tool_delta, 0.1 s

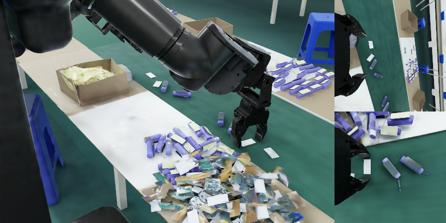R 241 654 928, 1 100 -1, 91 0 42, 67. L -97 504 1317, 64 73 24, 35 0 -94, 105. Camera 655, 0 51 86, 100 0 0

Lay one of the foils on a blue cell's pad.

R500499500500501500472 L500500500500500500501
